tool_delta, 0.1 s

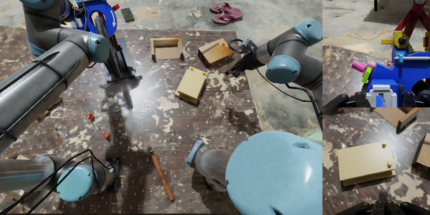R 355 562 406, -27 94 21, 62 0 79, 0. L -369 415 579, -22 70 68, 95 0 30, 51. Camera 780, 2 93 36, 100 -2 0

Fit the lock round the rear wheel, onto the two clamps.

R500500500500500500501 L499500502500500500460
